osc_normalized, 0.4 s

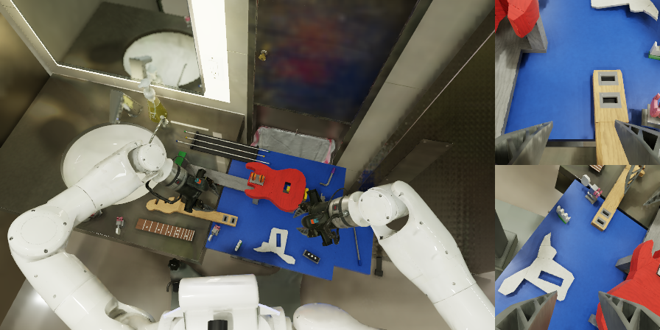R 285 -198 221, 12 51 -85, 93 25 28, 28. L 405 55 68, -17 -60 -78, -96 27 0, 51. Camera 40 -39 1083, 44 -2 -90, -2 -100 1

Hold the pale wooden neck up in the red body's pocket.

[0.000, 0.000, 0.000, 0.000, 0.000, 0.000, 0.32, -0.075, 0.103, -0.065, -0.094, 0.026, 0.004, -0.22]
